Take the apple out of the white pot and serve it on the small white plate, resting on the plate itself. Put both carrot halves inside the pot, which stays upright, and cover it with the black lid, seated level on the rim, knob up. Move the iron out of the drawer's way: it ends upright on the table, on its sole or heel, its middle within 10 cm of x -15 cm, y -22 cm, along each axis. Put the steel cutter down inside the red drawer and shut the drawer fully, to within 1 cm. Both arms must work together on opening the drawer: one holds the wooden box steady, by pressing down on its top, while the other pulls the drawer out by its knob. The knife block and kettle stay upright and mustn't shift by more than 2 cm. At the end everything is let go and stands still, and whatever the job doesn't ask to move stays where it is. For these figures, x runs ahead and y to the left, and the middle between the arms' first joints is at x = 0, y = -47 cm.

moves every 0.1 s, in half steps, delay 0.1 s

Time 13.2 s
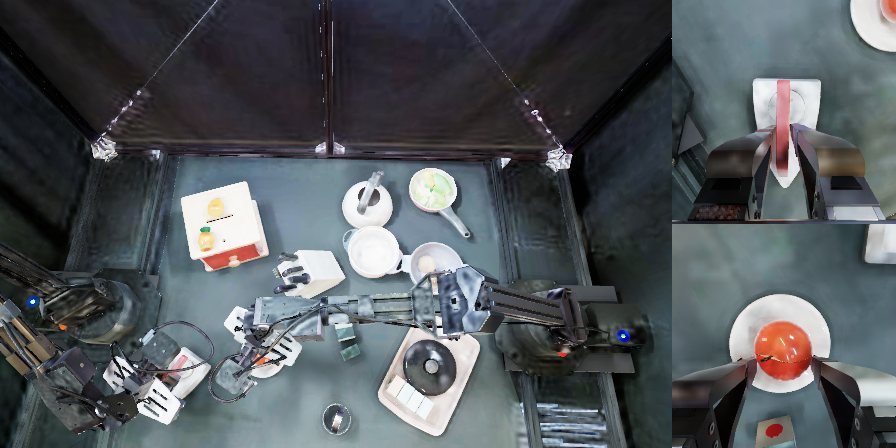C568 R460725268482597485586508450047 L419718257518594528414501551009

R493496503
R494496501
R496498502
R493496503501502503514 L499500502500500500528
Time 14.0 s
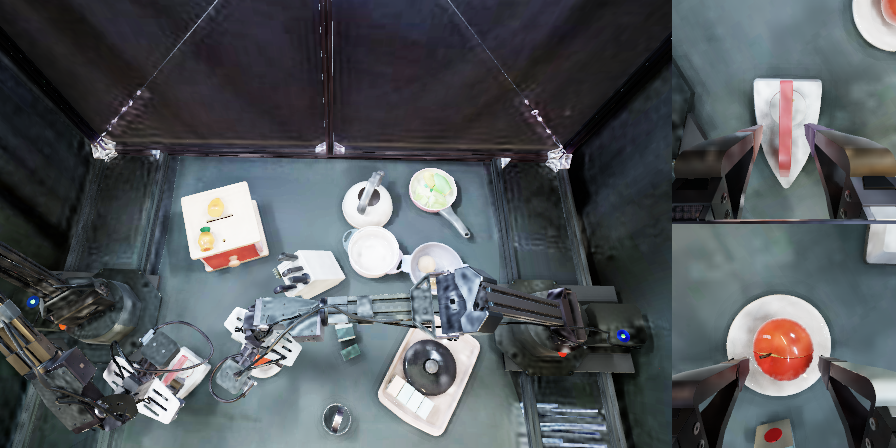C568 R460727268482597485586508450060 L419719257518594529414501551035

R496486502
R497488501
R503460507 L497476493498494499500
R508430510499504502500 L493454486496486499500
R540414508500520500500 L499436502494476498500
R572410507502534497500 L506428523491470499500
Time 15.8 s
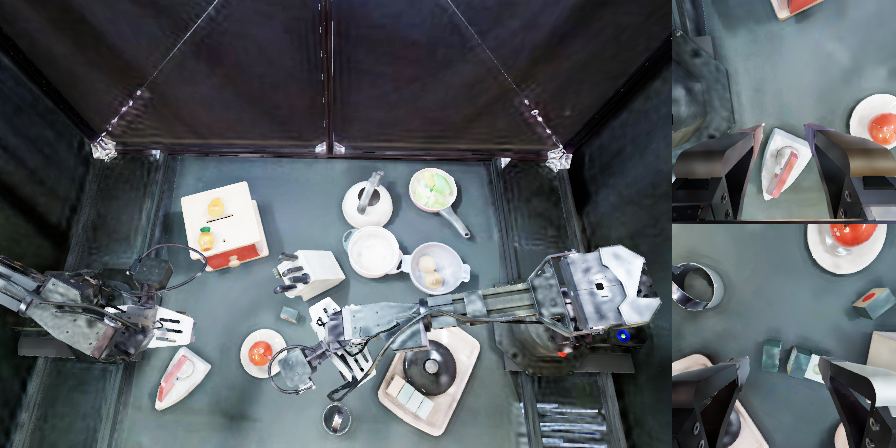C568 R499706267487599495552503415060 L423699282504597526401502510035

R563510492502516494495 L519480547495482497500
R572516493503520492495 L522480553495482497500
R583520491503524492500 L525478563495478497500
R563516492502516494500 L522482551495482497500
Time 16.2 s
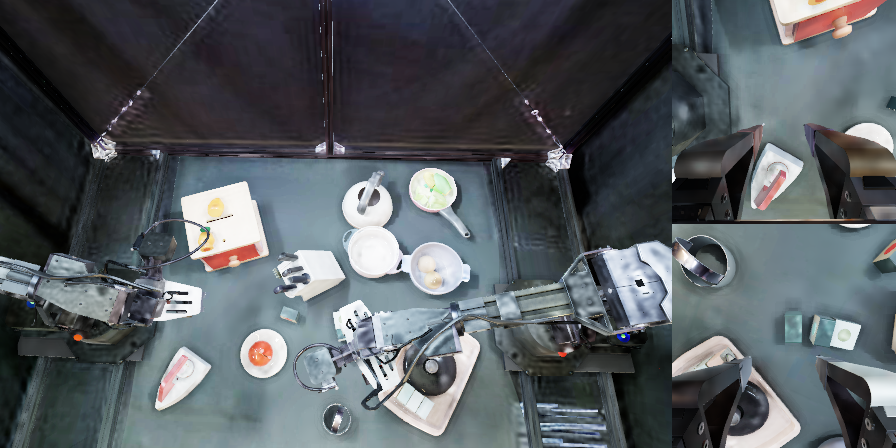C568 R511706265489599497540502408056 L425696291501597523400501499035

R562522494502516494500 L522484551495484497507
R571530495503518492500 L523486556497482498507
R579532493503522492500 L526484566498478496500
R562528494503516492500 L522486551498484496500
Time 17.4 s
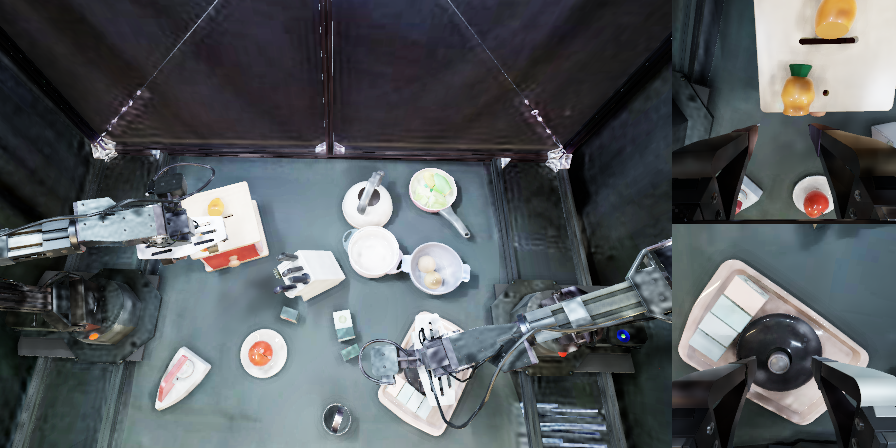C568 R540714262495600500509501400047 L431693315495598517404500471045

R527520499503506495500 L513490523501494496500
R524518500503504495500 L513490521501496496500
R522518500502504494500 L513490521501496496500
R521518502502504494500 L512490522501496496500
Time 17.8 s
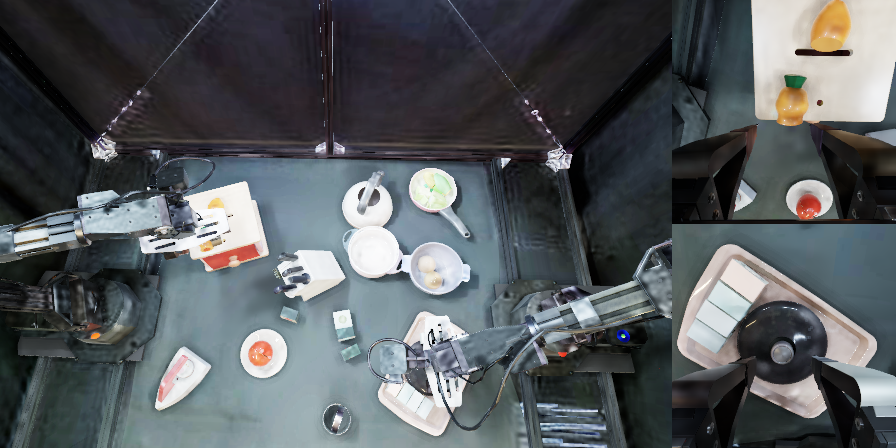C568 R544715262496600500504500400047 L432693318494598516405500468046

R523518501503504492500 L512490522501494496500
R517516499503500495500 L510490517
R512516501 L509492511
R508516503503498495500 L509492508
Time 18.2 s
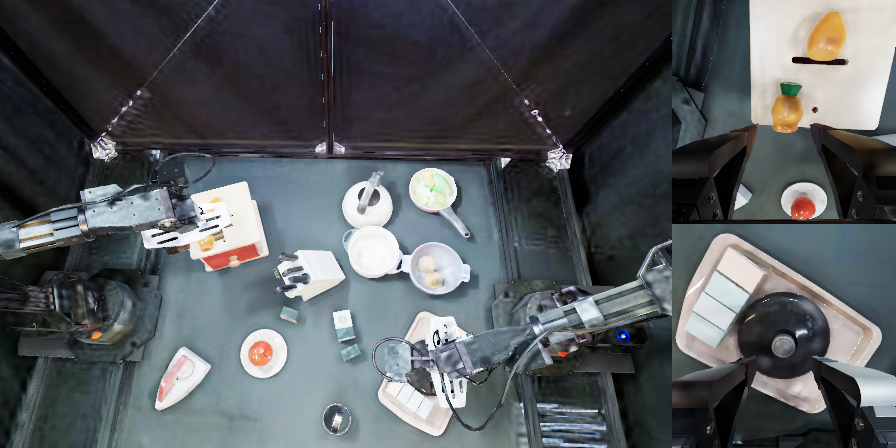C568 R546716261497600500502500400047 L432693320494599516406500466046

R505514503 L507492507
R507514504503500495500 L509490508
R507514504503500495500 L506492509
R506512502 L506494506
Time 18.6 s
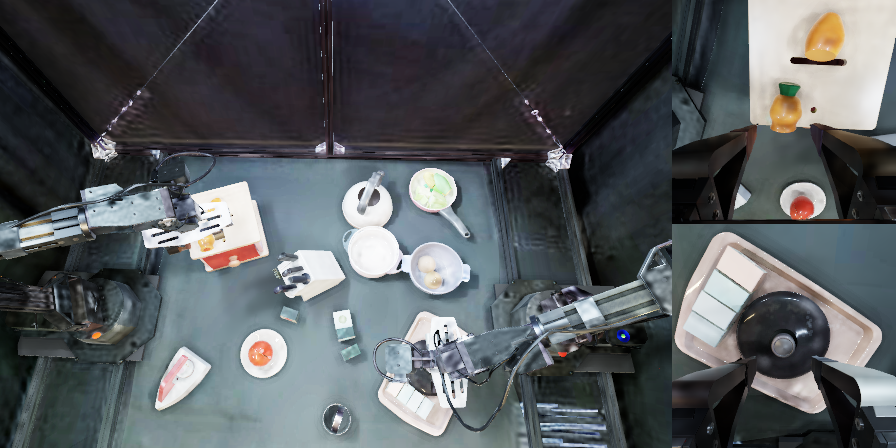C568 R547716261497600501502501400047 L433693320494599516406500466046

R503508499 L504496505
R503504499 L501496503
hold
hold
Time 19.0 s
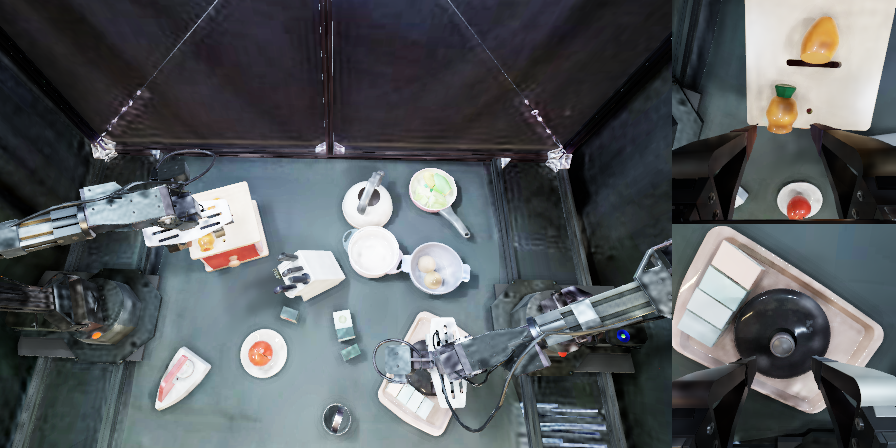C568 R547718262498600502502502400047 L433692321495599516406501466046

hold
L497516501
L496530502
L493540503
L492536502
L490532501
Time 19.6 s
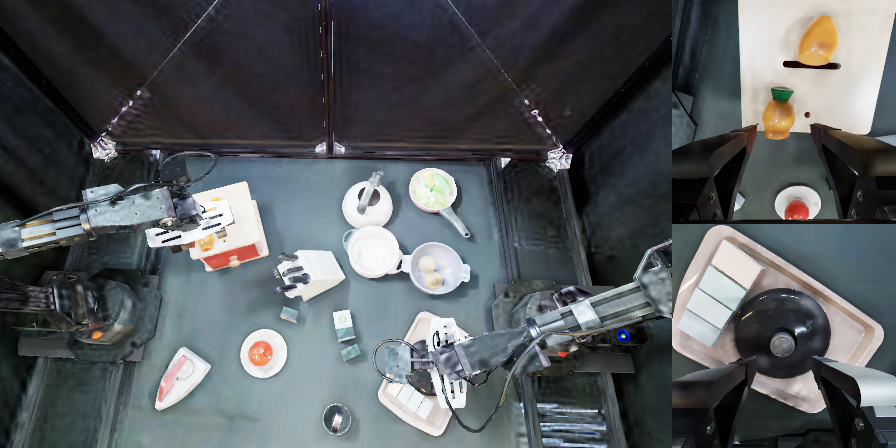C568 R547718262499600502502502400047 L434695321497599517406503466046

L490530501
L490528501
L490528501
L490526501
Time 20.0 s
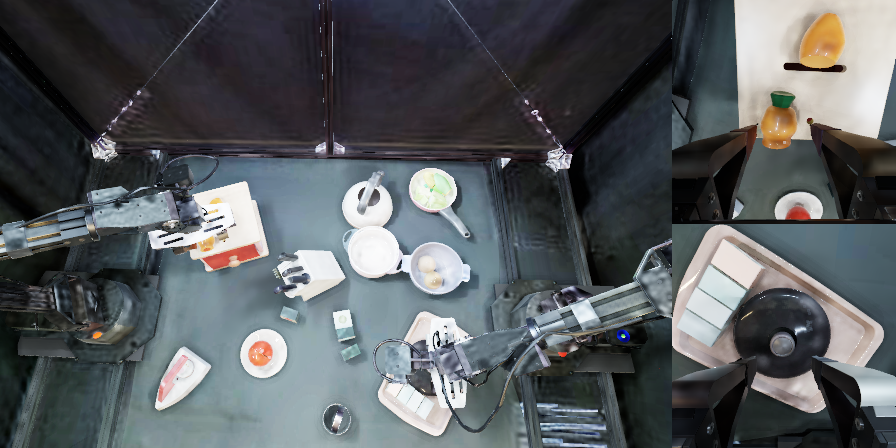C568 R547718262499600502502502400047 L433698322497599517406503466046

L491524499
L489524498
L489518498
L491514499
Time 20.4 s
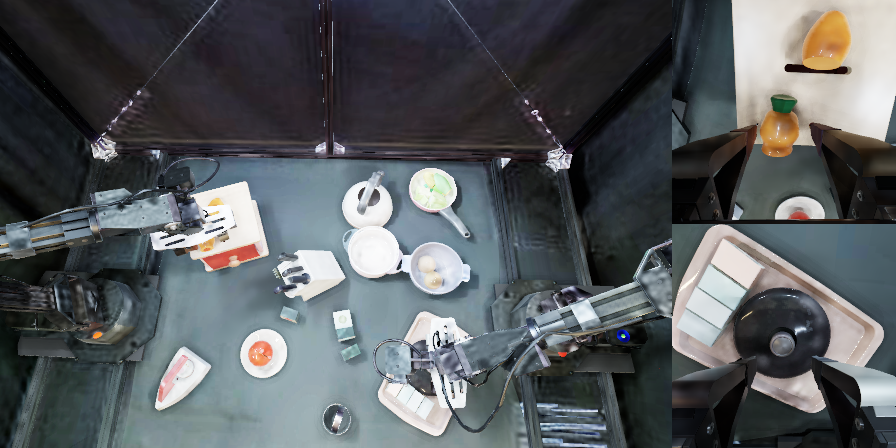C568 R547718262499600502502502400047 L433701322497599517406503466046

L491512499
L491510499
L491510499
L492510497
L494508498499500504469
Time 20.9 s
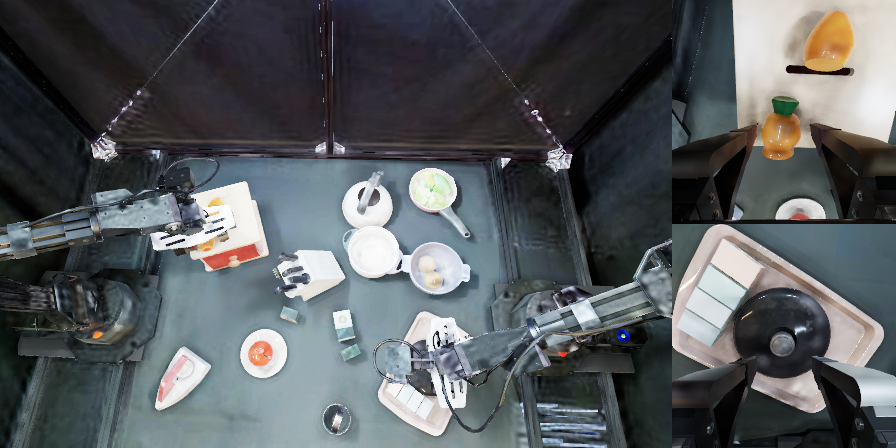C568 R547718262499600502502502400047 L433702322497599517406503466046

L497504498499500502469
L497504498499500502481
L498502499500500500489
L498502499500500500489
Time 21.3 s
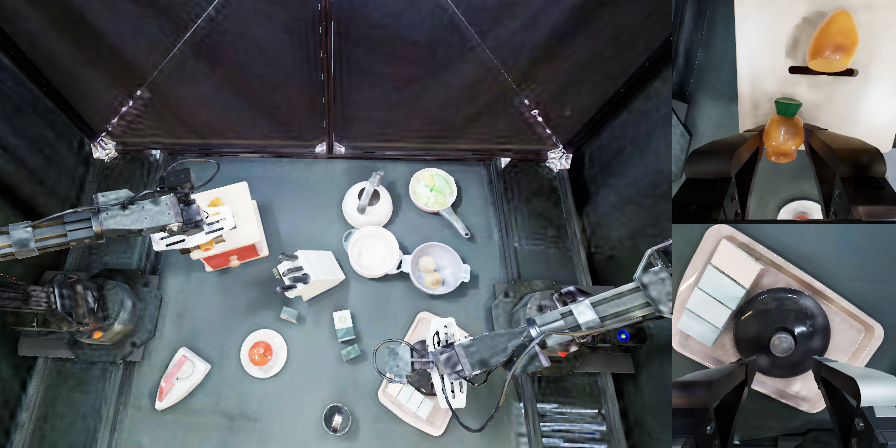C568 R547718262499600502502502400047 L432702322496599516406502466026

L498502499500500500490
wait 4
L507478500501508503490
L515454503503516502490
L548456511503522502490
L574470516504524501490
L589482519506526499490
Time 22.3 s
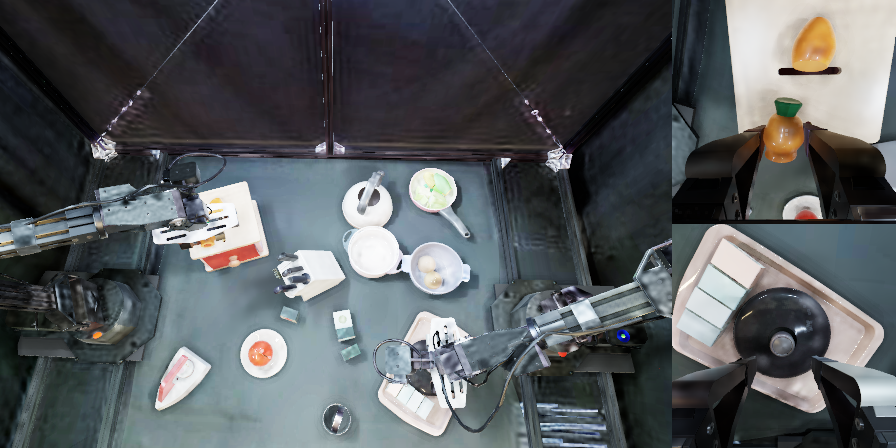C568 R547718262499600502502502400047 L435698324494598517404499473026

L564486512504518498490
L567488511504516498490
L577488515506520499490
L590488517506524499490
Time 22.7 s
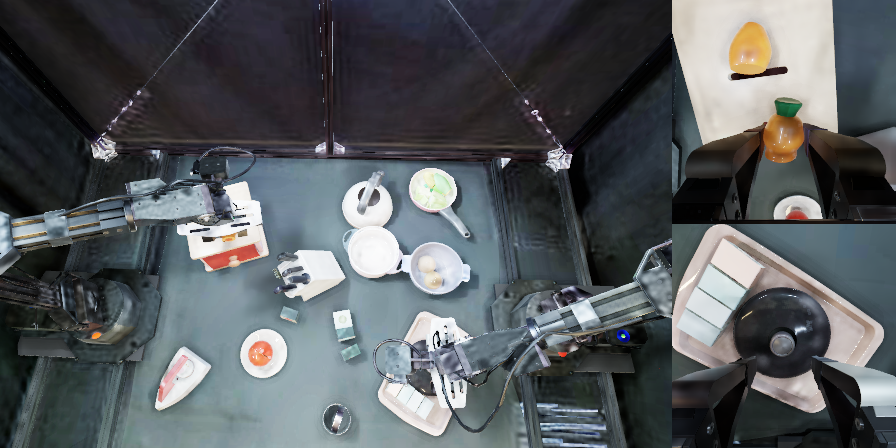C568 R547718262499600502502502400047 L447697327495598519401498484026

L565488510504516498490
L568488510504516498490
L577488511504520498490
L591488511506524499490
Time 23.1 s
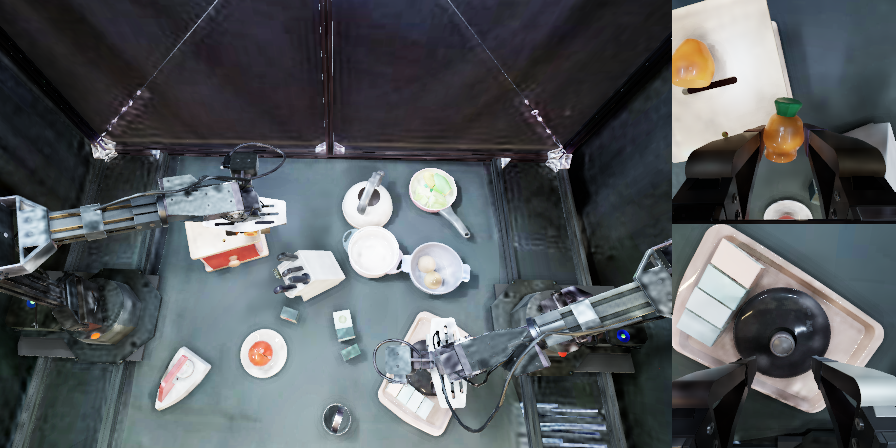C568 R547718262499600502502502400047 L458698329496598521400497494026

L566486506505516496490
L568488502505518496490
L579490505505520496490
L594492503506524499490
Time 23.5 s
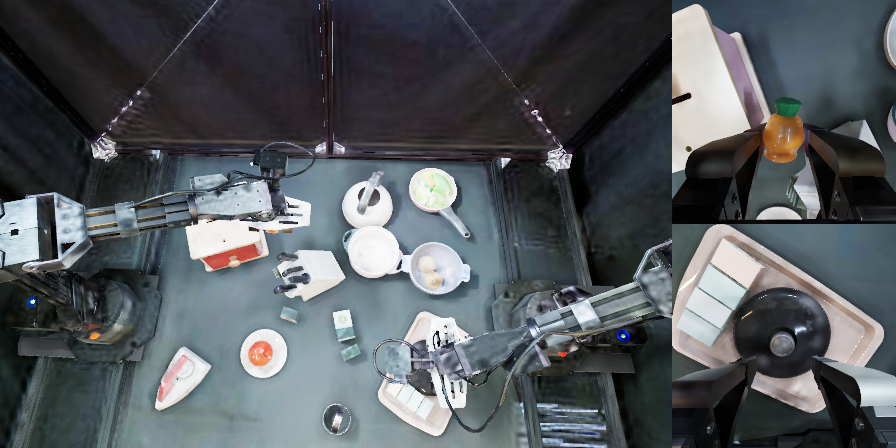C568 R547718262499600502502502400047 L469699331497597523400496504026

L569488498504518498490
L567488497505518496490
L578490495505520496490
L591494494505522496490
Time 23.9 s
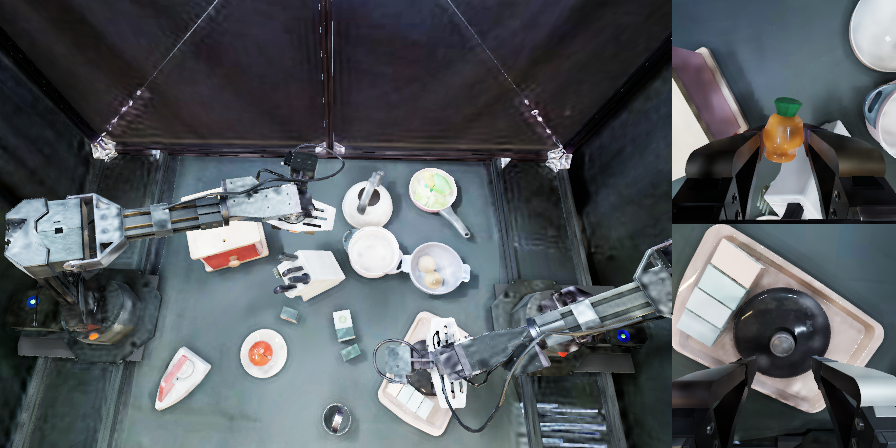C568 R547718262499600502502502400047 L481701332497597525401493515026

L567488490503518495490
L567488490505518496490
L579490490505520496490
L591494486505522496490
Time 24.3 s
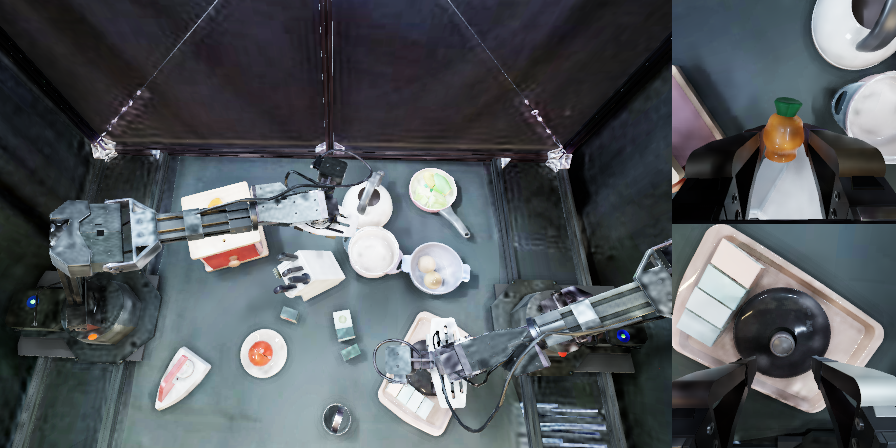C568 R547718262499600502502502400047 L492703332499596527404492525026

L566488484504516493490
L565488486504516493490
L577488486506520494490
L589490482505524496490
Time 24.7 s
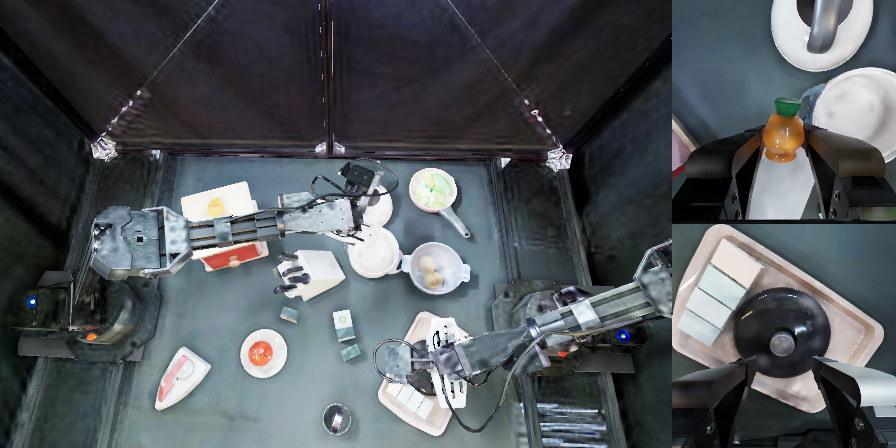C568 R547718262499600502502502400047 L503707330500596528407490534026

L567484482503516495490
L566486481505518489490
L577492486508524484490
L574492487508524484490
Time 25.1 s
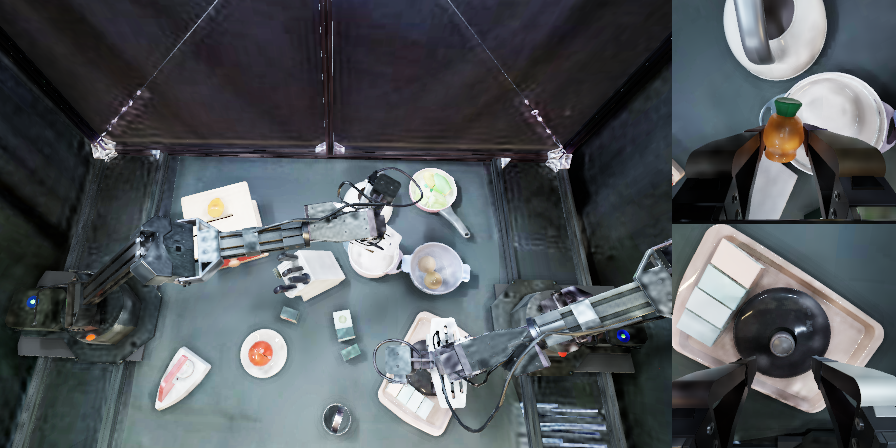C568 R547718262499600502502502400047 L514711329503595530411489544026

L555510486507522490490
L536520493503518495490
L527524499502516497490
L523514501502512497490
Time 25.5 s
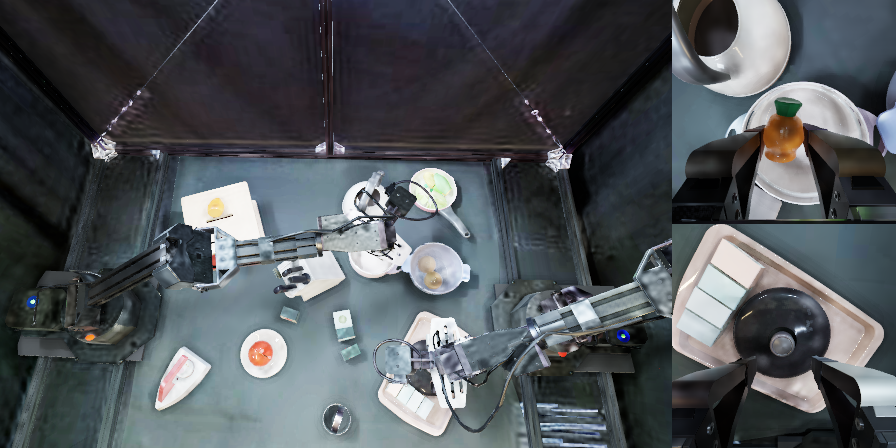C568 R547718262499600502502502400047 L521719328507595531417488554026

L520504499503508495490
L516496501502504494490
L516492501503502492490
L513488502502502494490
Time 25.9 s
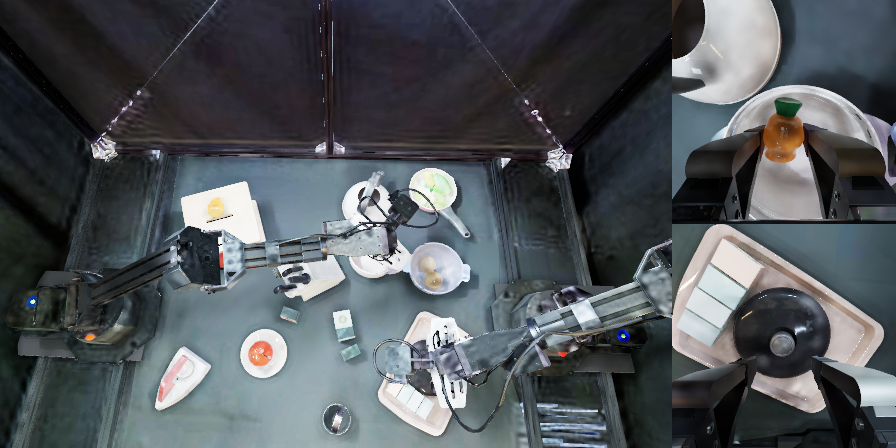C568 R547718262499600502502502400047 L522726328506595531419487557026

L512486501502500494490
L512482501502500494490
L512480503502500494490
L512480503502500494490
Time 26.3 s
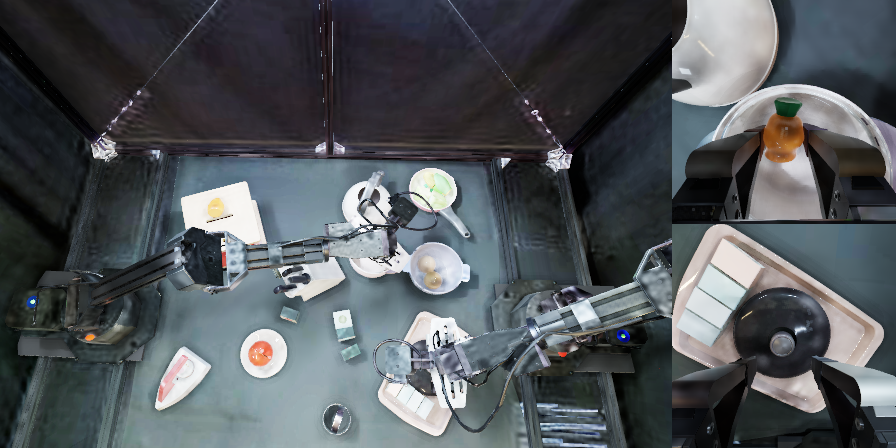C568 R547718262499600502502502400047 L522729329505595531420486558026

L512484503500500493490
L512484503502500494490
L514484504501500491490
L512484503500500493490
L512484503501500491490
L514484504501500491490
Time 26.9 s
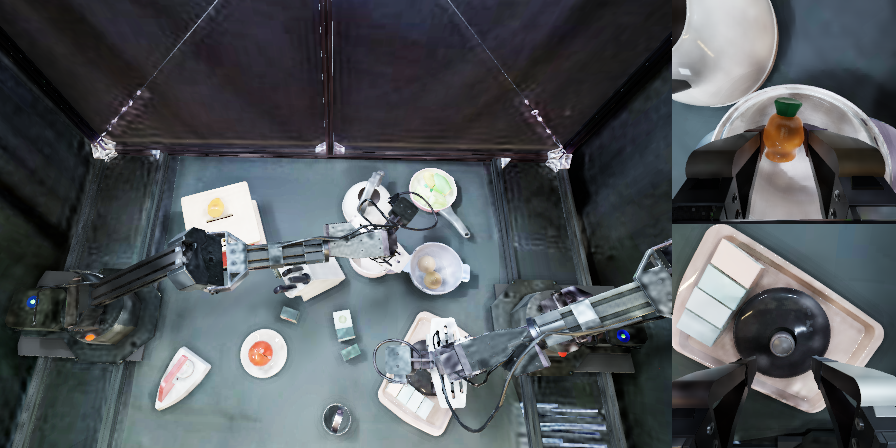C568 R547718262499600502502502400047 L522729329505595531420486558026

L512484503500500493490
L512484503500500493490
L512484503500500493490
L512484503502500494514
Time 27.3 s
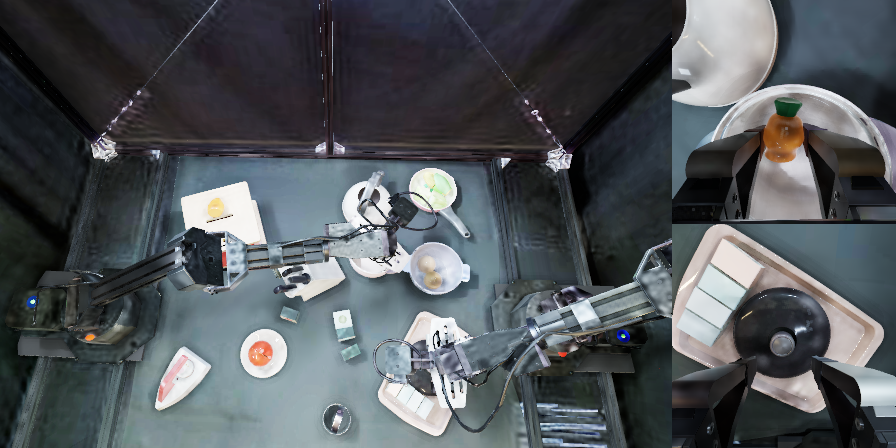C568 R547718262499600502502502400047 L522729329505595531420486558026

L512484503502500494512
L512484503500500493509
L513486499500500493500
L514484500500500493500
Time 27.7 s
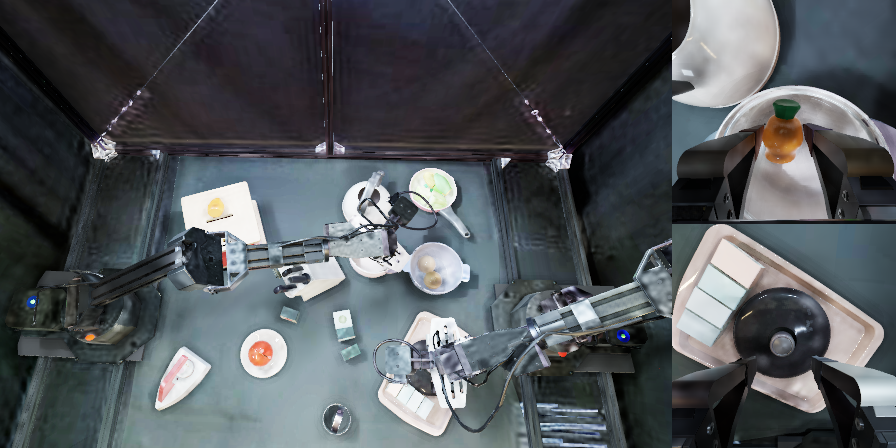C568 R547718262499600502502502400047 L522728329505595532420485557033

L514484500500500493500
L516458498501500488500
L517432497500502486500
L514388493496494478500
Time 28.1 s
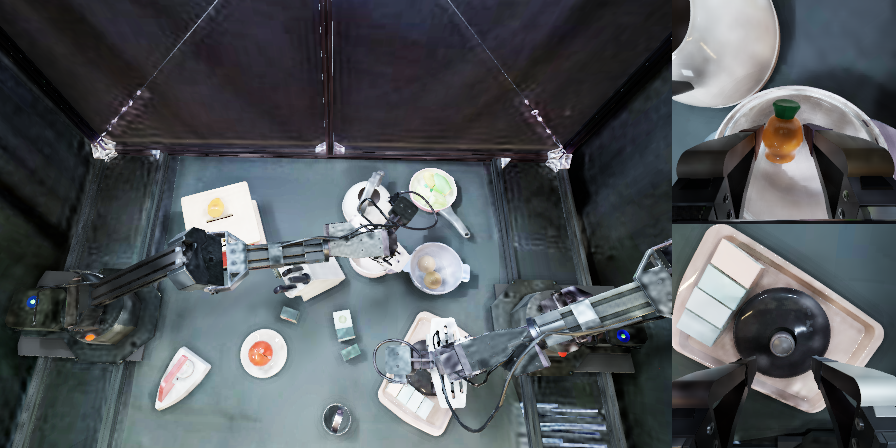C568 R547718262499600502502502400047 L522728329505595531420485557034

L512348493492486473500
L480342501486478481500
L449358512483472493500
L430388518484474499500
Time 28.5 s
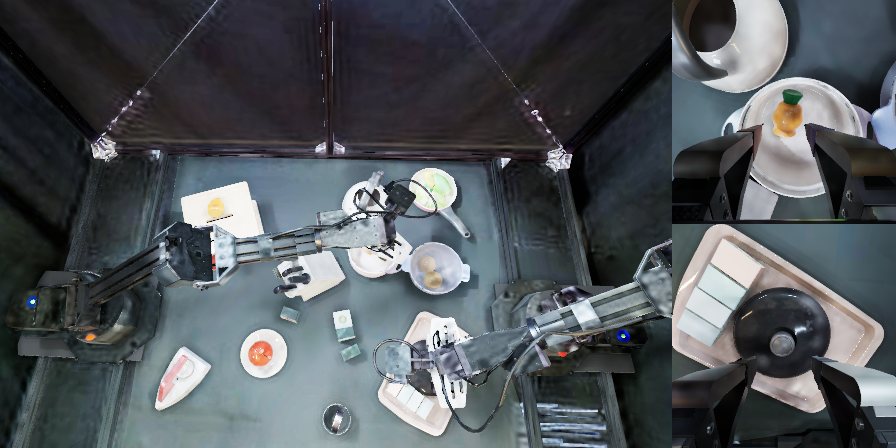C568 R547718262499600502502502400047 L519715328507596526414492551036

L423414518486478500500
L429428513488482497500
L430432511490484493500
L427434511491484492500
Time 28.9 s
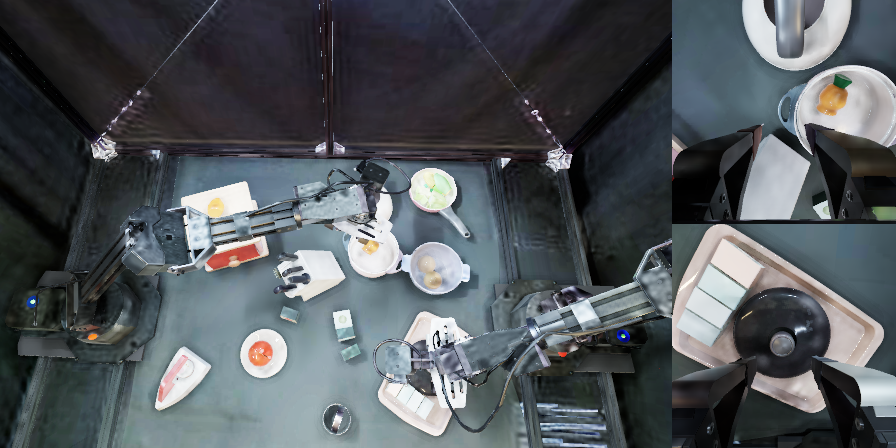C568 R547718262499600502502502400047 L505708331498599517409492540036

L426438513491484489500
L453446509495488489500
L453448509495488489505
L441450506494488491505
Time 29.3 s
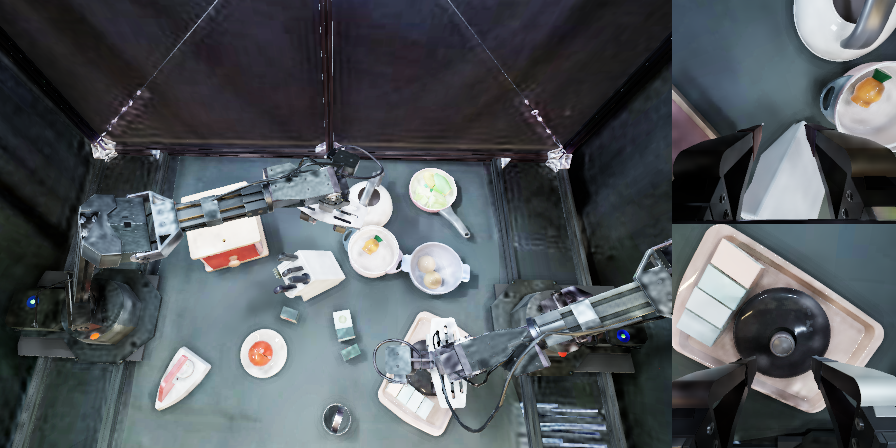C568 R547718262499600502502502400047 L493704333497599511405494532037

L427444511492484490500
L451450513495488489500
L450454510494488491500
L442456507494488491500
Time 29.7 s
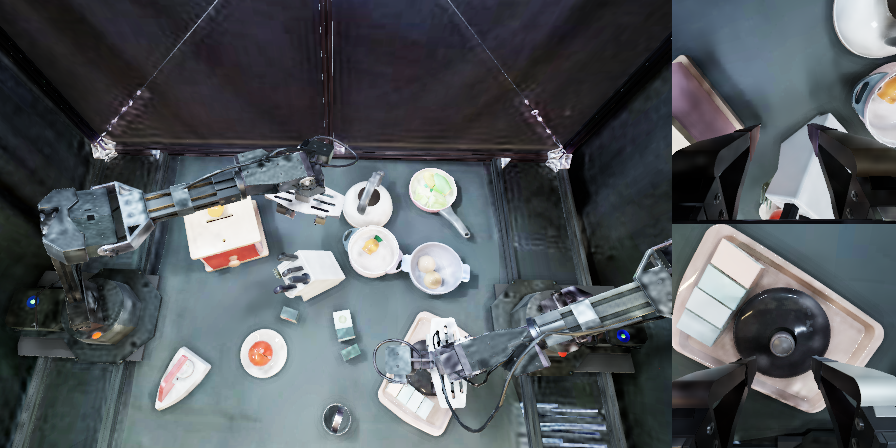C568 R547718262499600502502502400047 L482701335497600506403496525041

L427450511494484491500
L452456511497488491500
L450460510496488492500
L441460506493488493500
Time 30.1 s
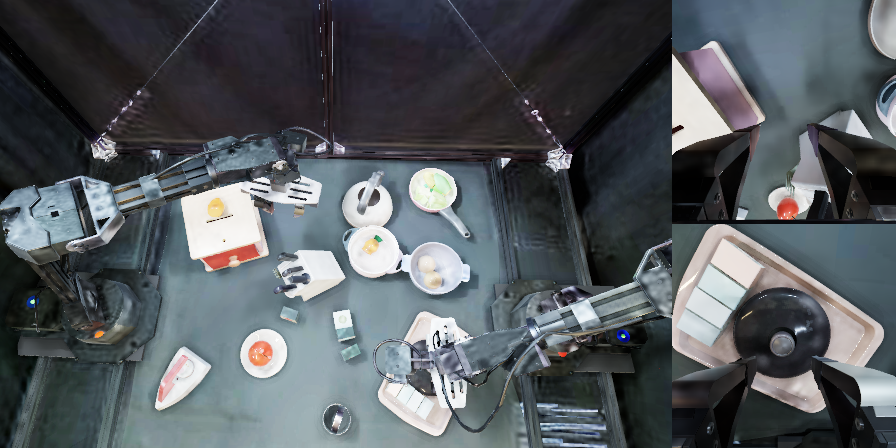C568 R547718262499600502502502400047 L472697337498600501401497517041

L426456513491486492500
L449462512496490492500
L448464509494488494500
L439466505493488496500
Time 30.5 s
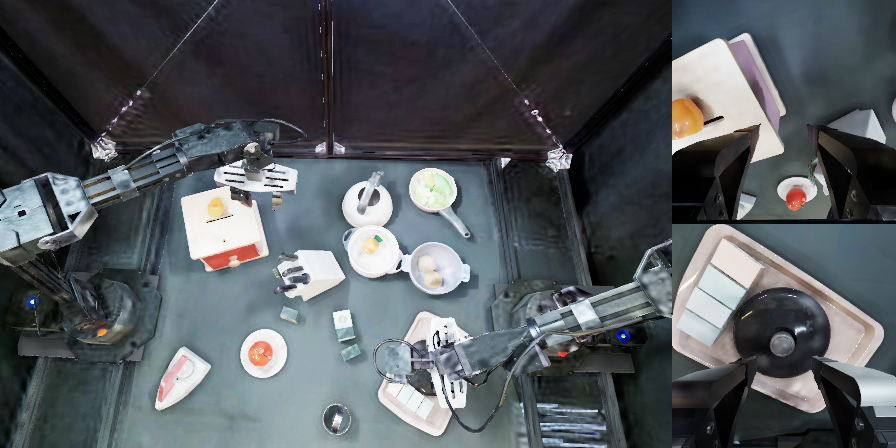C568 R547718262499600502502502400047 L461694339499600496400499509041

L426462510492486494500
L447468510497490493500
L451472508494490494505
L452474504494490494505
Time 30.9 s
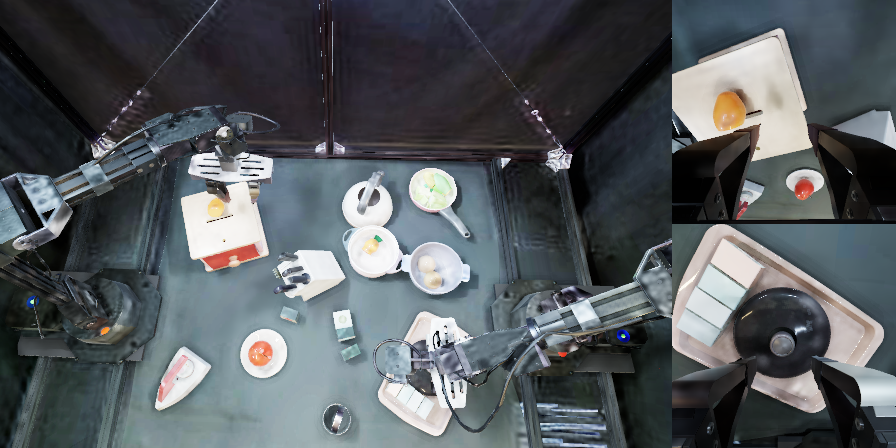C568 R547718262499600502502502400047 L450692341499600491400499502042

L448474506493488496500
L454476508496488495500
L464478503499492494500
L476488500499494494500
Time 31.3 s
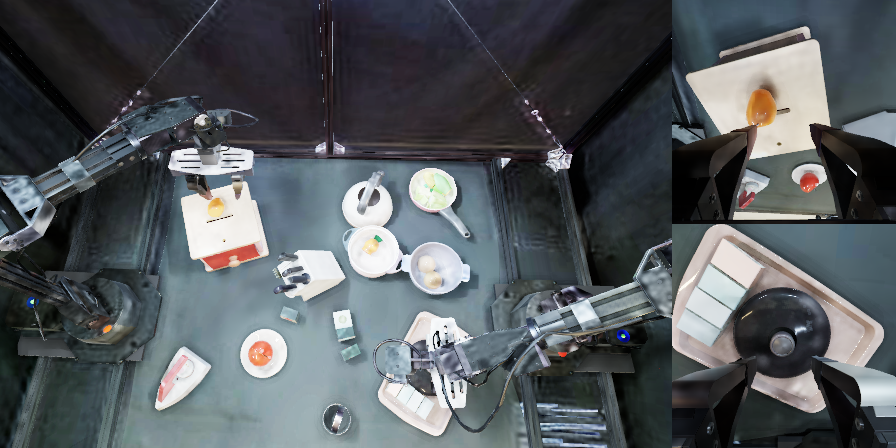C568 R547718262499600502502502400047 L441690343500599486400499495045

L484496499498494496500
L490500501498496496500
L493500500499496494500
L493500503499496494500
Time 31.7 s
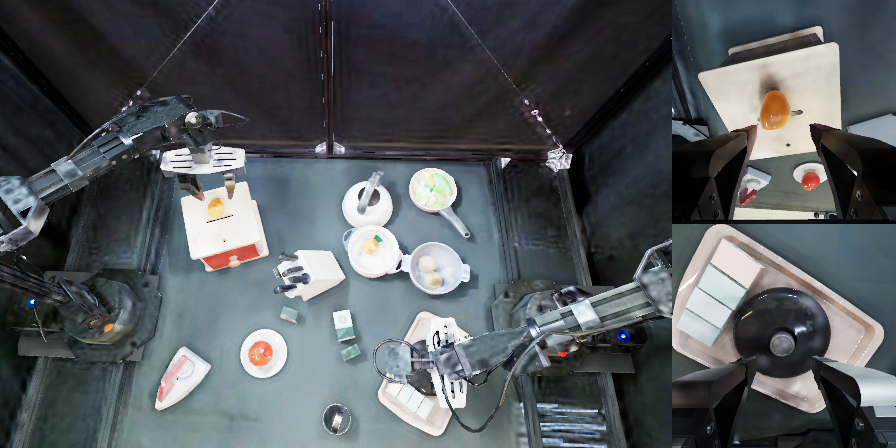C568 R547718262499600502502502400047 L438691343501599483400499492045

L493500503499496494500
L494500501499496494500
L497496501
L501492498
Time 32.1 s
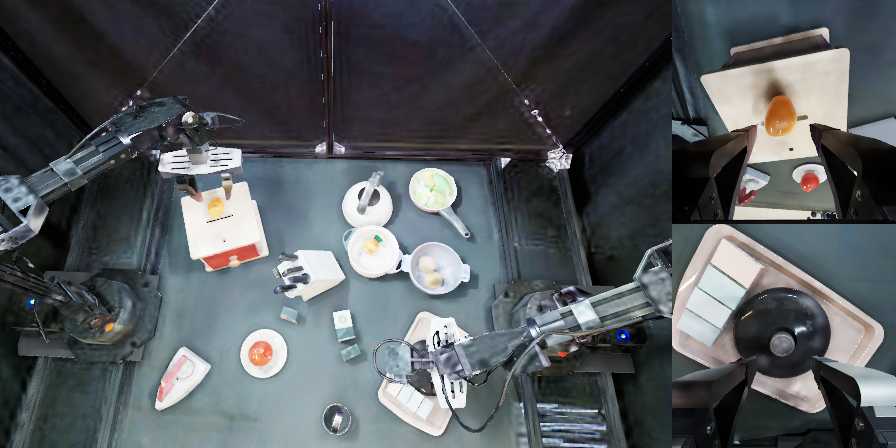C568 R547718262499600502502502400047 L436693343502598481401500489045

L503488499
L503488499
L504488501
L504488501
L503488499
L503492499
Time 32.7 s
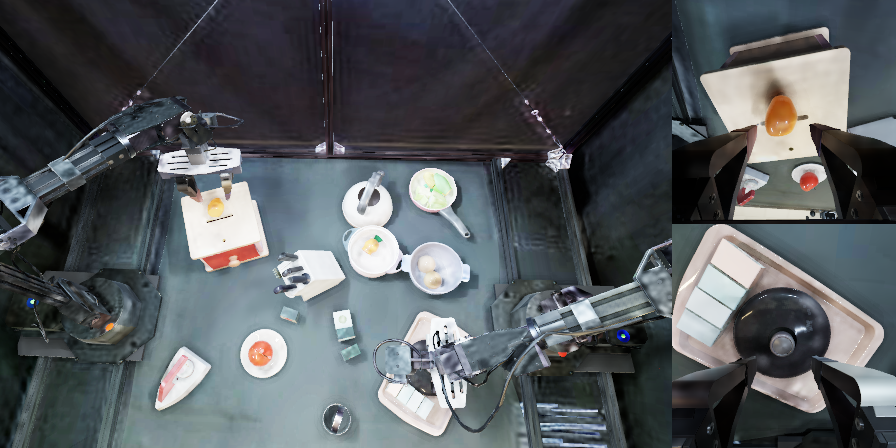C568 R547718262499600502502502400047 L436693343503598482401501489045

L502494501
hold
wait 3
L501516498
L501530496
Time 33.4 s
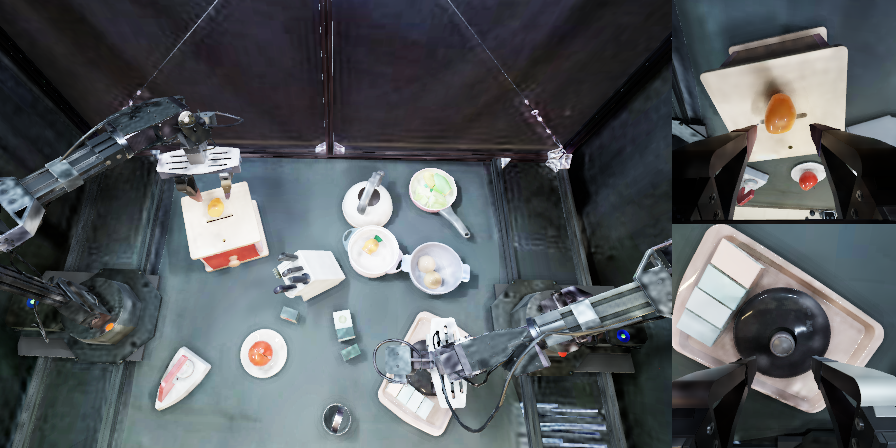C568 R547718262499600502502502400047 L436693343504598482401502489045

L498538492
L499534490
L498530492
L499528490
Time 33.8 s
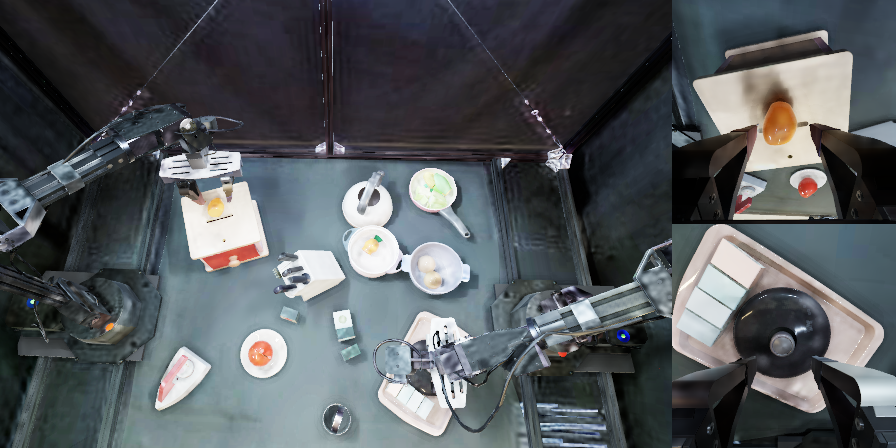C568 R547718262499600502502502400047 L436697343505598483401503488045

L499528490
L501528488
L502526489
L502526489
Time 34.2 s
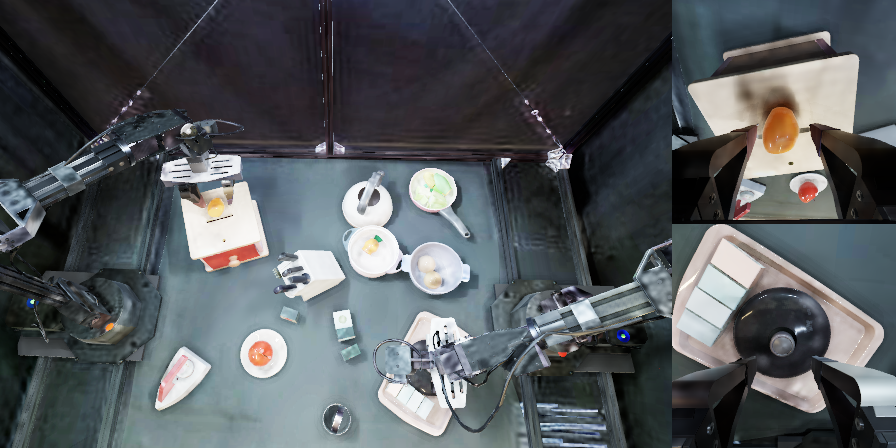C568 R547718262499600502502502400047 L436699343505599484401503487045

L501526488
L501522488
L502516489
L502514489
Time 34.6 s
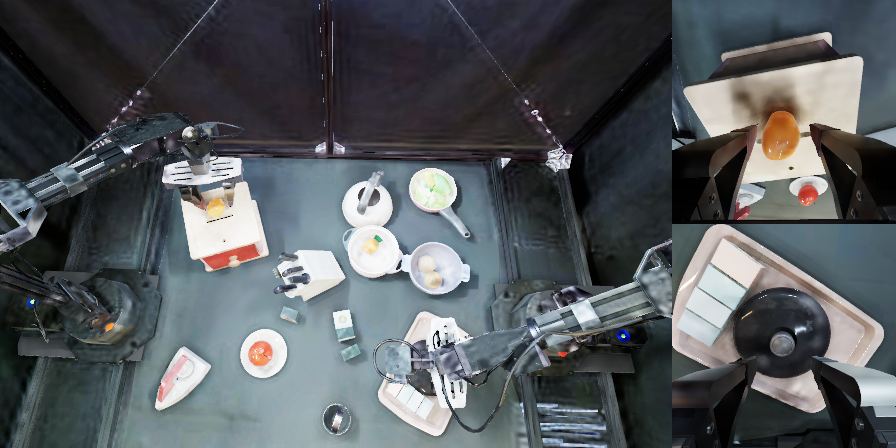C568 R547718262499600502502502400047 L436701343505599484401503487045

L499514490
L502514489
L501512491
L500512493498502503470
L501508496499500502470
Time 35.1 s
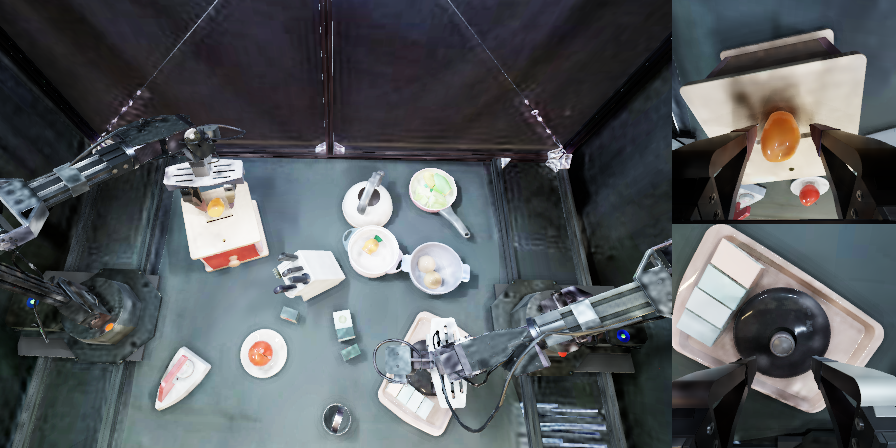C568 R547718262499600502502502400047 L436702342504598483401502488040

L499504497499500502481
L498502499499500502489
L498502499499500502489
L500502500502500501489
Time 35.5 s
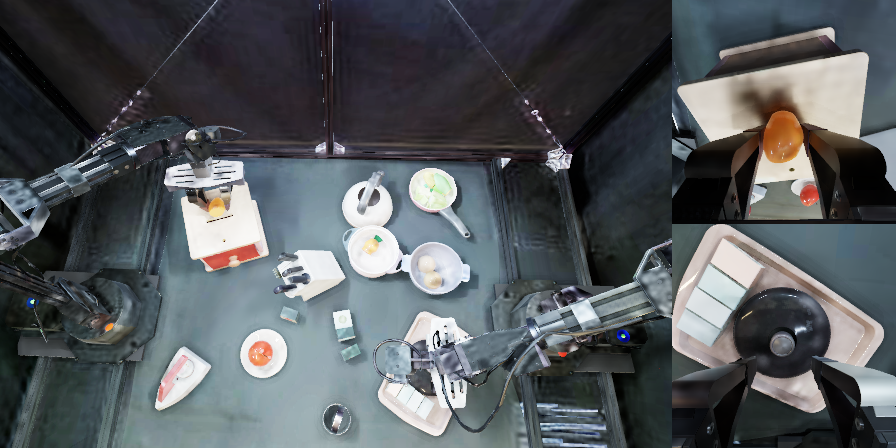C568 R547718262499600502502502400047 L436702341504598483401502488026

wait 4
L511478495501508498490
L522454496501516496490
L552456491503522492490
L573468489506522492490
L585484485504522493490
